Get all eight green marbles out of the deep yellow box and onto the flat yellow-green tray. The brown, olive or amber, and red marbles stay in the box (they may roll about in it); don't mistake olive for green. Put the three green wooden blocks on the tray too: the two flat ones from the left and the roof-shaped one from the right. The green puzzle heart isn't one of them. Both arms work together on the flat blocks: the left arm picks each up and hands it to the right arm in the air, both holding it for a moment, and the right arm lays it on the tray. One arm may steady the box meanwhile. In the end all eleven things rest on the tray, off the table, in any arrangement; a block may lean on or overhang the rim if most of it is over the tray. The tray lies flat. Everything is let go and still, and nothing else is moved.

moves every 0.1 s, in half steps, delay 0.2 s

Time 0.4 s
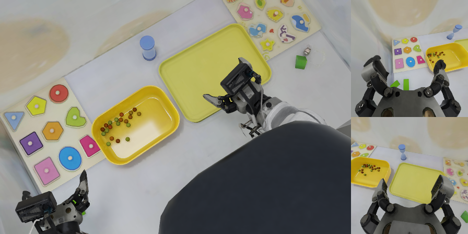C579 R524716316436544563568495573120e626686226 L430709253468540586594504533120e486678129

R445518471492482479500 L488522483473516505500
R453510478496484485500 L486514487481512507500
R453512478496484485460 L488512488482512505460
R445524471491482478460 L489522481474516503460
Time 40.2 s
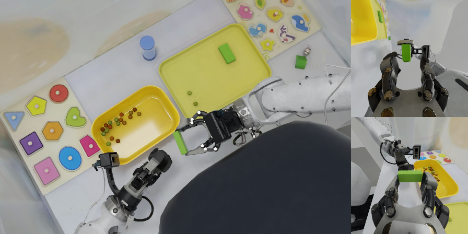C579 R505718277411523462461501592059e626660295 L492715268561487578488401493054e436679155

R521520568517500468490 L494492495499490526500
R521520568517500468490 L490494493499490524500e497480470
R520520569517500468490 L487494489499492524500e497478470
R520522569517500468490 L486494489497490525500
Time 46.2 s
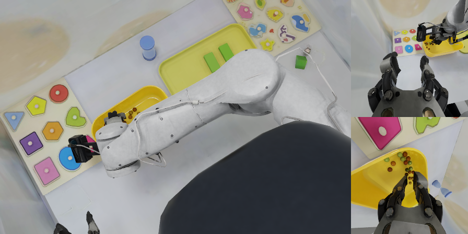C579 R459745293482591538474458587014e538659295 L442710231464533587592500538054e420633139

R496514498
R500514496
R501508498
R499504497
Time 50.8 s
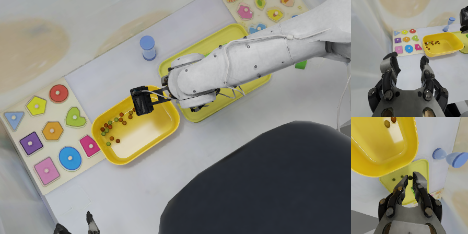C579 R500736319481596522474474593011e581643316 L442710231464533587592500538054e420633139

R527556517e516532494
R518548509e510532494
R505546503
R502536501
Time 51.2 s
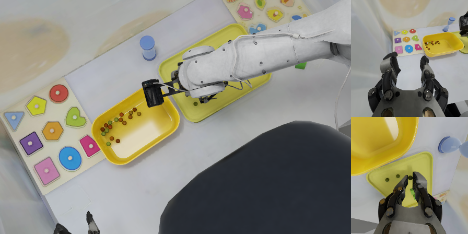C579 R505746323481596521475475593011e584647316 L442710231464533587592500538054e420633139

R501526498
R500514500497498501514
R499508497497498501513
R500502500500500500508
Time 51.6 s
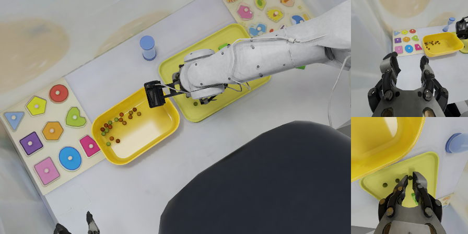C579 R505751323481596520475475594014e584650315 L442710231464533587592500538054e420633139

hold
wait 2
R500474500503498499500
R498444499504494500500
R468418487506488501500
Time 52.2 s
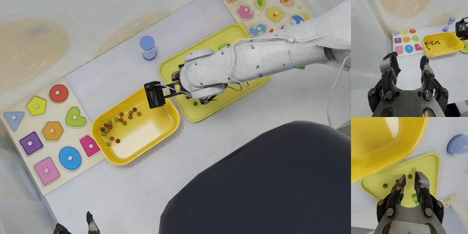C579 R506750323482596520474476593023e584649315 L442710231464533587592500538054e420633139

R443408475509486500500
R426438465508486502491e457494502
R426470465505488503491e449512495
R434490462502490501495
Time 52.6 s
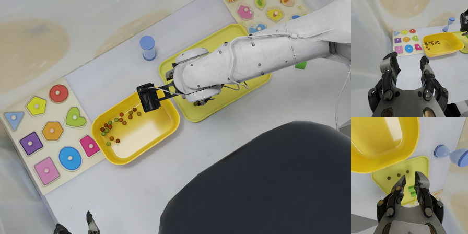C579 R497735319480595524466470589019e580645316 L442710231464533587592500538054e420633139

R457494475502494501500
R454496476502494501500
R445500471503494499500
R432498461504492500500
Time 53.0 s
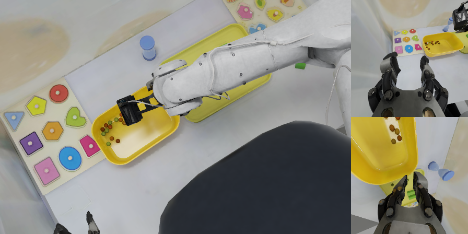C579 R487735314479595525462469587014e570646315 L442710231464533587592500538054e420633139

R455498474
R454502476502496501500
R444506473503494499500
R432506461503492499500
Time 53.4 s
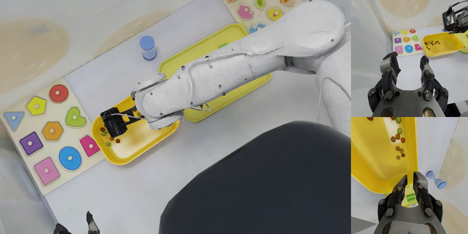C579 R477735308479594526458467585014e560648312 L442710231464533587592500538054e420633139

R455504474e461516479
R458514476502494501500e465522476
R456526477504494500500
R455526469503492499500
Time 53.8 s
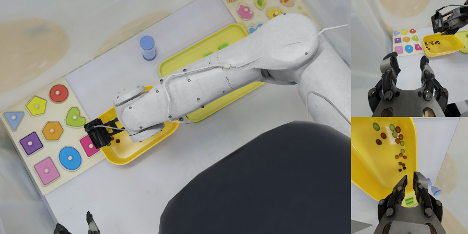C579 R467737303478594527455466582014e550651307 L442710231464533587592500538054e420633139

R465522476503492499500
R477514487
R488518492
R492522494
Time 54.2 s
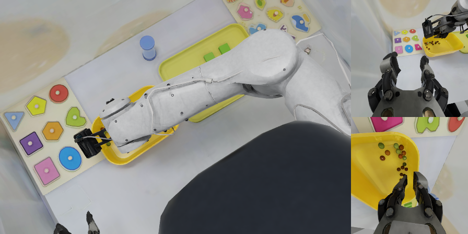C579 R459741298477593528451464579014e544654302 L442710231464533587592500538054e420633139

R495522496
R494518495
R495516496
R495514496
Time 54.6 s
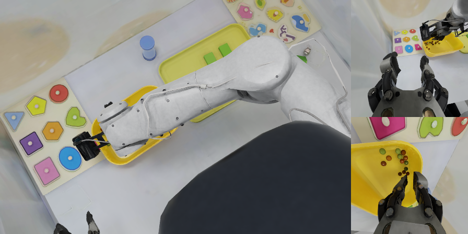C579 R458745297477593528451464579014e542656300 L442710231464533587592500538054e420633139

R495514496
R495514496
R497508496
R499504497
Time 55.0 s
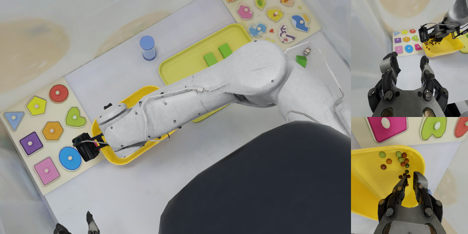C579 R457747297477593528451464579014e541657299 L442710231464533587592500538054e420633139

hold
hold
R496510498
R497520496
R500522496
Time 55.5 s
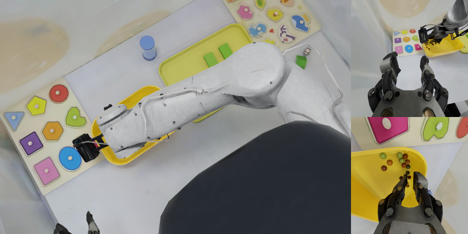C579 R457748297476593528451464579014e540658298 L442710231464533587592500538054e420633139

R499518497
R498512499
R501510498
R501506498
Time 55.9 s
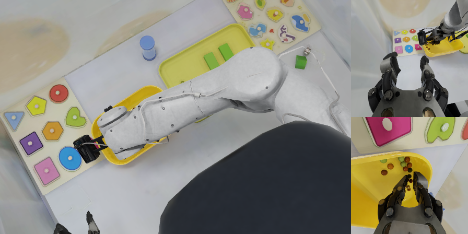C579 R456752296477593528451464579014e540660297 L442710231464533587592500538054e420633139

R500504500
R498502499500500500493
R499502497500500500493
hold
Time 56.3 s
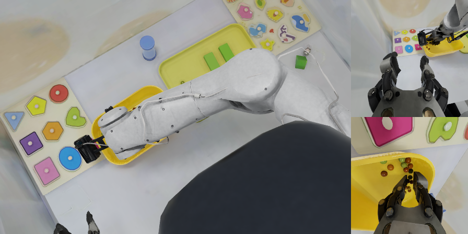C579 R457753296477593528451464579011e540660297 L442710231464533587592500538054e420633139

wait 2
R504480500
R506460501
R524434509
R540422513
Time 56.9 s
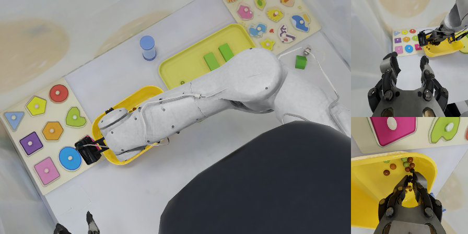C579 R458750295477593527450465579011e542658299 L442710231464533587592500538054e420633139

R557426514
R565432513e570468549
R556444513e560474537
R540454510
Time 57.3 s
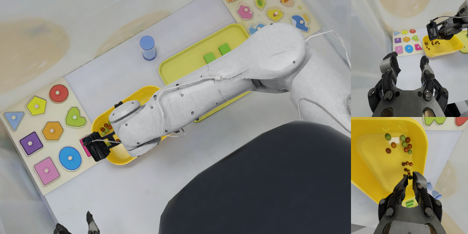C579 R469737297478593528450465579011e550652307 L442710231464533587592500538054e420633139

R519474507
R505488504
R498494504
R498494504
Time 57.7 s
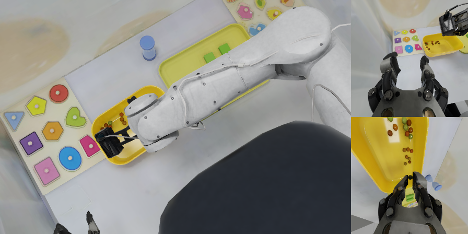C579 R474732298477593528450464579011e557649311 L442710231464533587592500538054e420633139

R498494504
R498494504
R499496502
R501498503
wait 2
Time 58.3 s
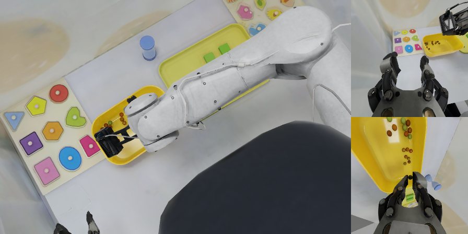C579 R474731298477593528451464579011e558649311 L442710231464533587592500538054e420633139

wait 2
R516502521497502501500
R534504545493506501500
R547506560493510501500
R547506560493510501500
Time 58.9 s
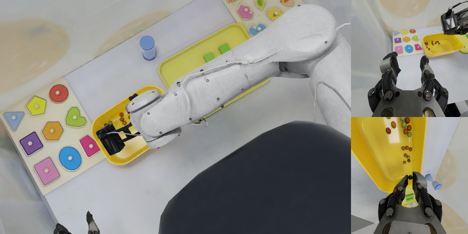C579 R478732303477594526452466581011e562648312 L442710231464533587592500538054e420633139

R546508557494508499500
R529504541496506500500
R527510540496508500500
R537516549493508501500
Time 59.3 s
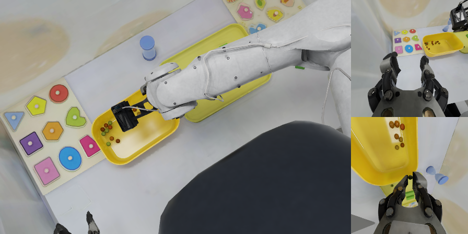C579 R486733313478595523457470585011e572647315 L442710231464533587592500538054e420633139

R547522560493512501500
R534516541496508500500
R529528532494506499500
R532544535491508500500
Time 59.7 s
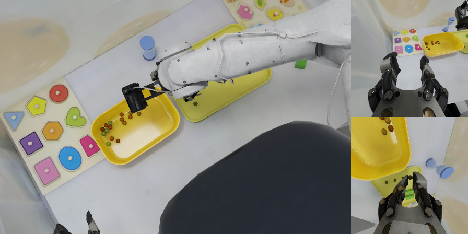C579 R493735323479595521462472588011e579648315 L442710231464533587592500538054e420633139

R544554548492512498500e528528493
R532538531495508497500e519524493
R518542518
R511554514
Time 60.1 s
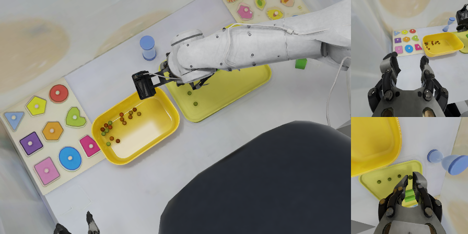C579 R499743330480596517467477592011e583651315 L442710231464533587592500538054e420633139

R514552507
R510540498
R502522496500498500510
R502512496500498500510
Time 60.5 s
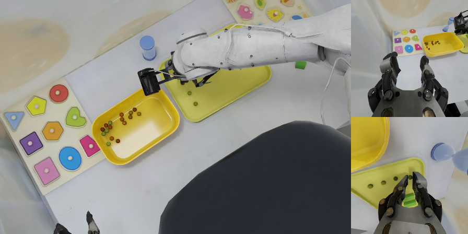C579 R500750332479596517468477592011e583654314 L442710231464533587592500538054e420633139

R504506497501500498507
R504506497
R504506497
R502504496
